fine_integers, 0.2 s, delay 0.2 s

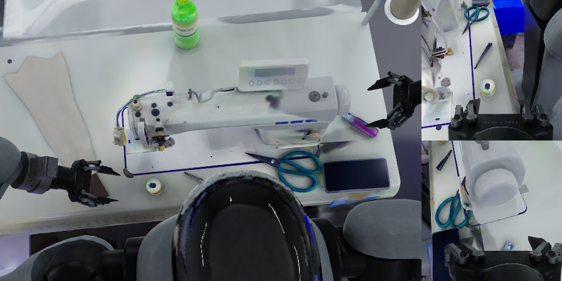R 324 -376 144, 8 55 -83, 97 -25 -7, 91. L 201 231 112, -9 -66 -75, -99 14 0, 58. Camera -5 31 1259, 25 -3 -97, -10 -99 0
32425,-37578,14445,-21242,-16104,-5798,9082,20132,23133,11169,16519,-19062,6297,5838

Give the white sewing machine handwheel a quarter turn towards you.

32918,-36872,16823,-20046,-16588,-6488,9180,20131,23135,11167,16513,-19072,6292,5840
